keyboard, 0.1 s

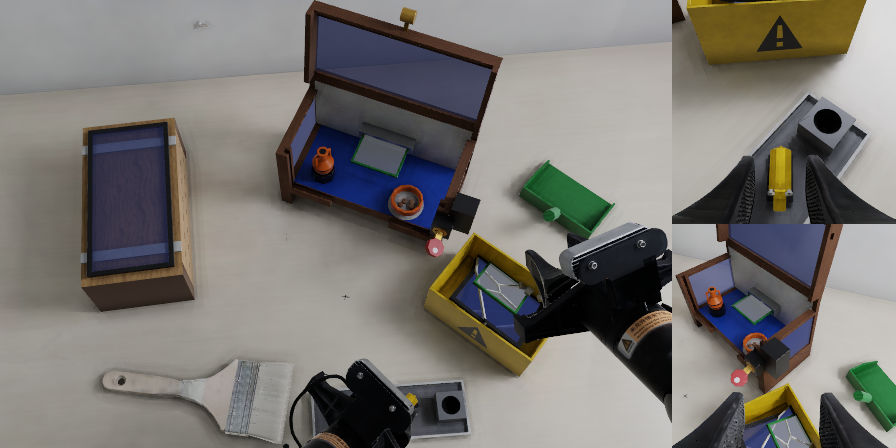R 217 682 307, -33 51 80, 92 -2 39, 40. L 71 878 201, 55 65 53, 69 0 -72, 28. Camera 950, 0 89 45, 100 0 0

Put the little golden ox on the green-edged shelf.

R> d2 r1 s2
